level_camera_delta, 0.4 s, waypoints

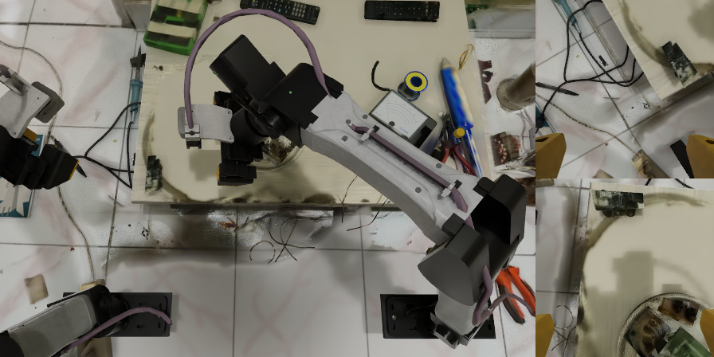R -82 593 209, -55 83 -2, -9 -3 100, 93. L -345 539 185, 20 94 27, 85 -3 -52, 77. Camera 743, 0 97 25, 100 0 0

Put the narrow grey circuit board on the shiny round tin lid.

R428507489496489505501 L467477492506506499500
